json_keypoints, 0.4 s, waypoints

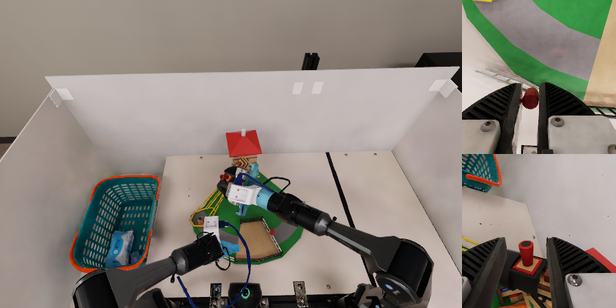R 347 86 238, 63 68 -37, 69 -27 67, 39. L 178 132 56, 28 0 -96, 3 -100 1, 15. Camera -80 70 905, 63 0 -78, -2 -100 -1
{"right": {"points": [271.4, 4.7, 282.6, 327.1, 94.2, 218.2, 367.8, 78.0, 257.8]}, "left": {"points": [145.2, 132.3, 171.4, 178.8, 115.0, 56.2, 177.8, 149.8, 55.9]}}

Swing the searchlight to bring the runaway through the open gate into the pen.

{"right": {"points": [271.8, 6.4, 254.9, 335.7, 97.4, 200.8, 372.8, 76.6, 242.6]}, "left": {"points": [142.6, 132.3, 172.5, 175.1, 116.1, 57.0, 174.1, 148.5, 56.8]}}
